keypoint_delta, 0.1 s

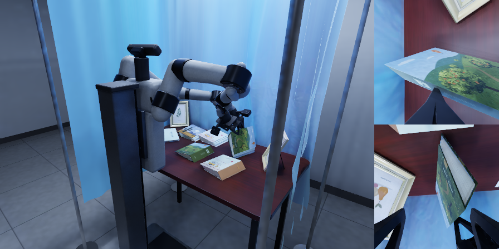R 240 443 1113, 46 84 29, -58 4 81, 72. L 324 472 1229, 57 82 -6, -62 37 -69, 0. Camera 626, 0 34 94, 100 0 0

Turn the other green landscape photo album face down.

R490492517517488489507502501 L501499497499500502499500502
